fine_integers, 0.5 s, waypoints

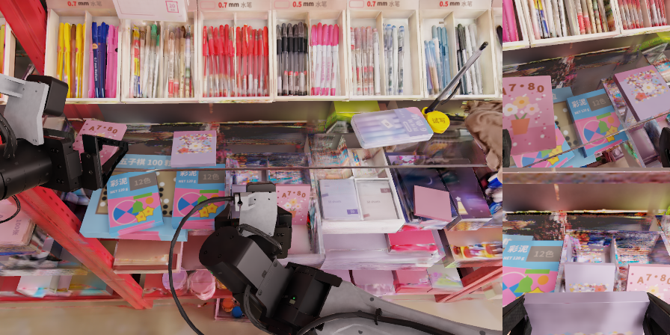R 284 -1 189, 92 6 -39, 6 -100 -1, 73. L 314 227 335, 75 -38 -54, -33 -92 19, 97. Camera 5 8 712, 57 -2 -82, -2 -100 1
28395,-101,18855,-25868,-647,-17042,7348,31383,22712,33549,24790,-2958,12912,9728

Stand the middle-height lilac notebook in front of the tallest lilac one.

28943,151,17473,-26389,367,-17339,6692,31444,25895,31515,26337,-2538,13408,9820
